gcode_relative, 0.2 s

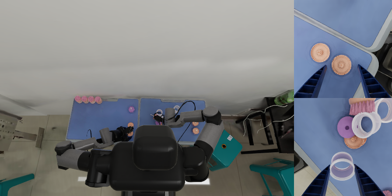R 255 -155 81, 0 1 -100, 85 -52 0, 48. L 215 152 50, 24 -44 -87, -88 -47 0, 65. Camera 19 -4 1364, 36 0 -93, -1 -100 -1

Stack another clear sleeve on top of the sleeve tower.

T1 G91 G1 X21.1 Y-14.5 Z6.8 A0.0 B0.3 C0.1 S3.2
T2 G91 G1 X0.0 Y0.0 Z0.0 A0.0 B0.0 C0.0 S65.4
